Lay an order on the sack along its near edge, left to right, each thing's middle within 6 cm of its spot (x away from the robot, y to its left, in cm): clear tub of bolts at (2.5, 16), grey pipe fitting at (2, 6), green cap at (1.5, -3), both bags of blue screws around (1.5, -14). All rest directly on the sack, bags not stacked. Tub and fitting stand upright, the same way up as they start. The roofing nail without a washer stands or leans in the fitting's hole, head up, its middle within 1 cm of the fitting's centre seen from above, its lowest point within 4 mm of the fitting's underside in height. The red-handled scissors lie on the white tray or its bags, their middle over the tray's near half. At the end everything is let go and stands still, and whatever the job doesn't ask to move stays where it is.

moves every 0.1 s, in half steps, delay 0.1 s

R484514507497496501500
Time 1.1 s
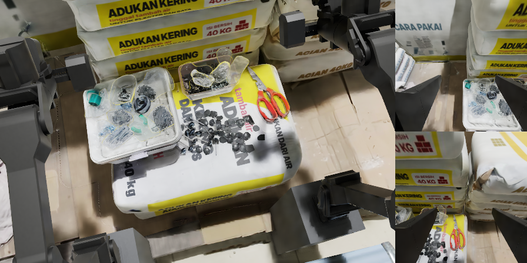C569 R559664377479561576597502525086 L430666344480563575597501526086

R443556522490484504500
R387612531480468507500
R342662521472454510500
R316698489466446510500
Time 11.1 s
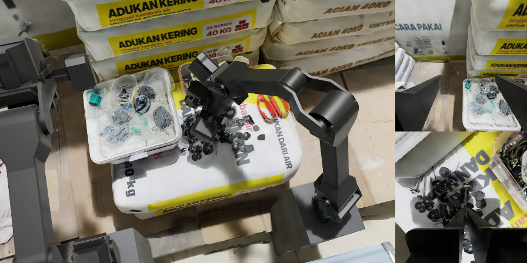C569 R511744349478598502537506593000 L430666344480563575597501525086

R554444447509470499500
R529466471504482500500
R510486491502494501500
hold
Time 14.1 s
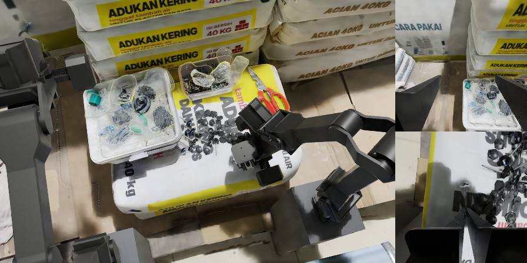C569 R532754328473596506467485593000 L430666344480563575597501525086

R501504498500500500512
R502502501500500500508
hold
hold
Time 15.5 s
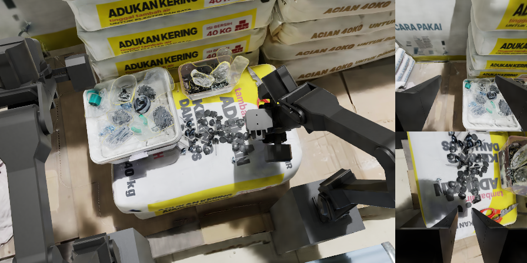C569 R540725341470594519500480598021 L430666344480563575597501525086

R527404555505538509500
R528406553505540509500
R528406553505540509507
R529406555505540509507
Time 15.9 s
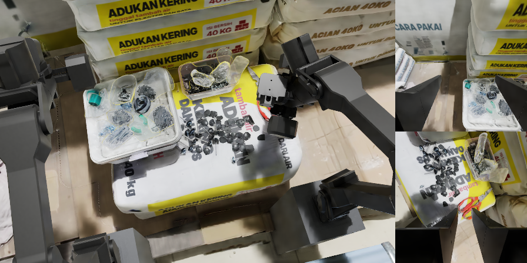C569 R545707352471591530527478594024 L430666344480563575597501525086

R529404555505538509507
R528406553505538509500
R528406553505538509505
R528408553504540510500
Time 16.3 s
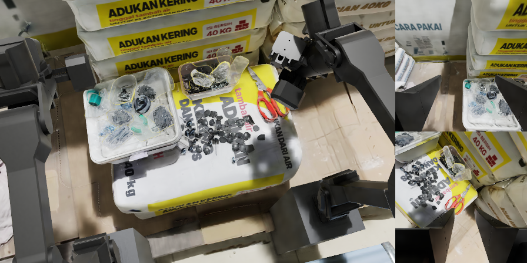C569 R551688363475588540552477582032 L430666344480563575597501525086

R530406553504540510506
R530406553505540509500
R526416547506534507505
R523428540504530506500
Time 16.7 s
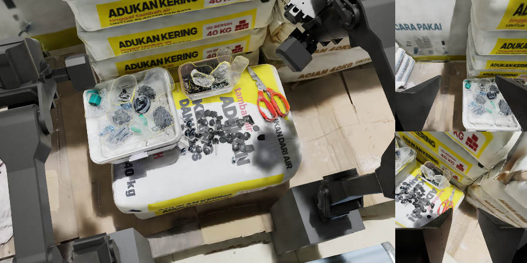C569 R557670374482586548573479565038 L430666344480563575597501525086

R512460522503518503500
R505486509502506501500
R500500500
hold
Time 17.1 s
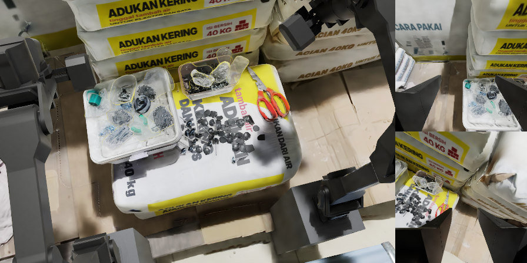C569 R559665377485585550578479559039 L430666344480563575597501525086

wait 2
L504508506496502498500
L516534524489508495500
L532566543478514491500
L552600558467522486500
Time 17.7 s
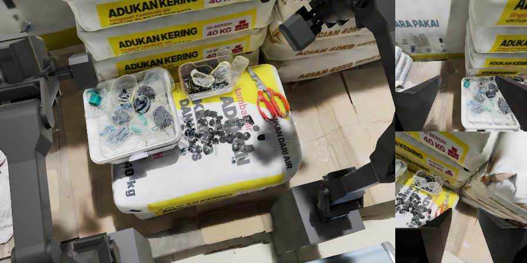C569 R559665376485585550578479559039 L433672348485569570598500521086

L566624560459526485500
L581648555453528483500
L588656543450528484500
L591656527450528484500
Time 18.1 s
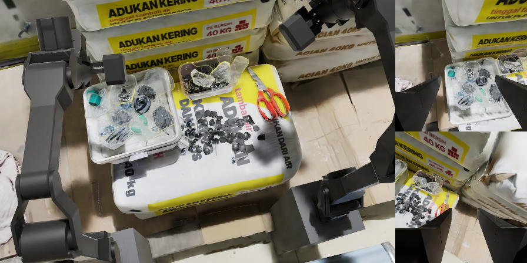C569 R559665376485585550578479559039 L448700358505589546600492504086

L585644509454524485500
L575624496462520488500
L558596491471516492500
L535558493482510497500
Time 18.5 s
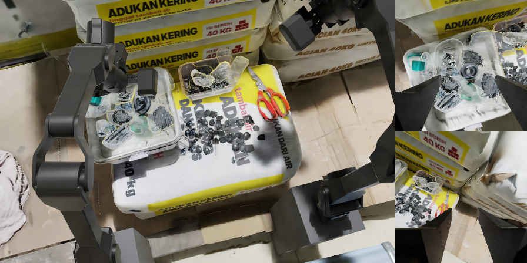C569 R559665376485585550578479559039 L463725358517597518598484492086

L514522497492504499500
hold
hold
hold
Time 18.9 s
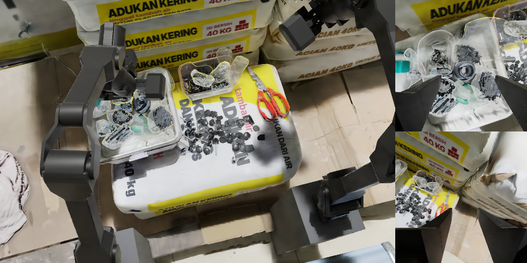C569 R559665376485585550578479559039 L465727357518597515598483491086

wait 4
L502508501500500500495
L503514503500500500495
L502520501500500500492
L502520501501500498492
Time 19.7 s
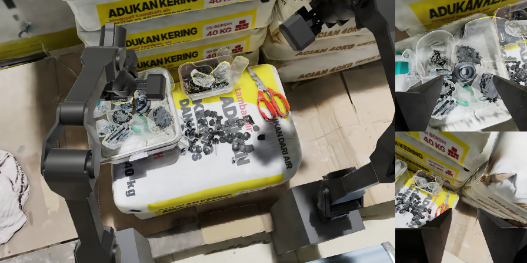C569 R559665376485585550578479559039 L465729358518597515598483491078

L501522503501500498492
L503528503500500500492
L506530502500500500492
L503520499500500500492
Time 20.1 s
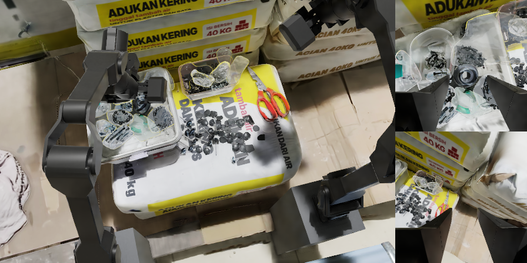C569 R559665376485585550578479559039 L466734358519597515598482490060

L500514500500500500492
L500514500499500502493
L500510500500500500492
L500504500498498499492
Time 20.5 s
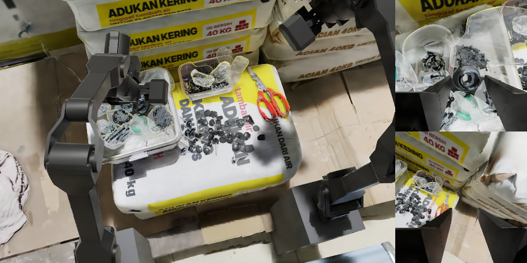C569 R559665376485585550578479559039 L466737358519597516598483490037

L500500500498498499492
L498500499500500500492
L500500500500500500492
L501502498500500500492
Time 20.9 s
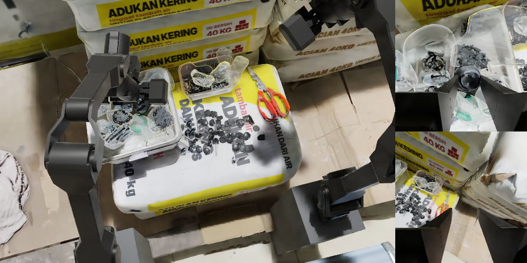C569 R559665376485585550578479559039 L466737358519597515598482491032

L501502498500500500495
L499502497500500500492
L501502498500500500495
L501502498500500500495
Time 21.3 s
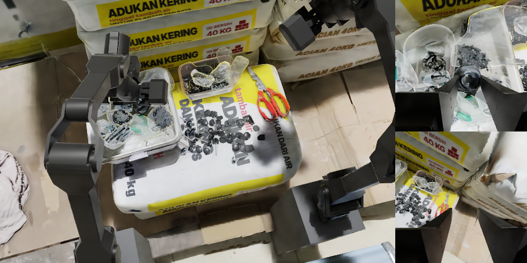C569 R559665376485585550578479559039 L465737358519597516598483491031

L501470498500500500506
L500436496
L523420475505496504500
L547426454508494508500
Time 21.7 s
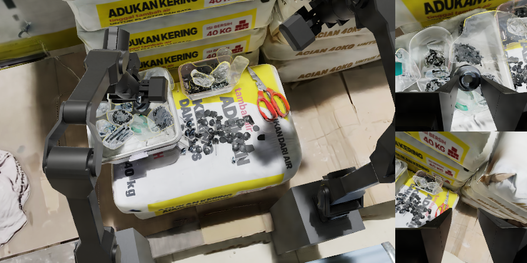C569 R559665376485585550578479559039 L467727356518597516598483492031

L563434442509494510500
L559434442509494510500
L559434442510492508500
L560434438510492508500
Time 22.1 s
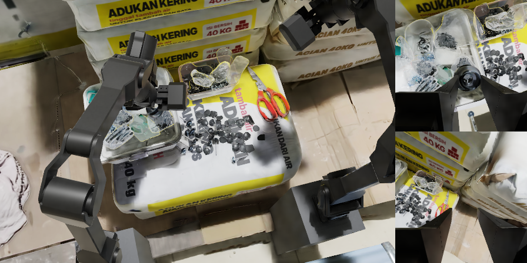C569 R559665376485585550578479559039 L480715344511597522599490495031

L561434441510494508500
L559434440508494508500
L554438447508494508500
L547444454508494506500
